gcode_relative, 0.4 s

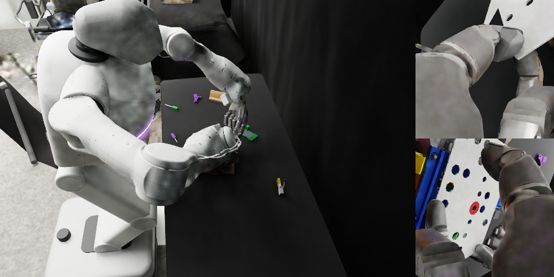R 371 -66 171, -47 45 -76, -83 7 55, 47, tips -51 -67 200, -48 -125 200, -24 -78 97, -5 -82 91, 16 -87 80. L 479 41 130, -42 -90 -13, 1 14 -99, 0, tips -38 91 188, -39 96 188, -25 77 99, -5 79 94, 14 83 85. Camera 259 -829 1058, 8 68 -73, 99 -12 0

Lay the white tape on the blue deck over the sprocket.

T1 G91 G1 X0.0 Y0.0 Z0.0 A0.0 B0.0 C0.0 S49.5
T2 G91 G1 X0.7 Y0.0 Z-1.0 A-0.5 B0.0 C-0.1 S0.0
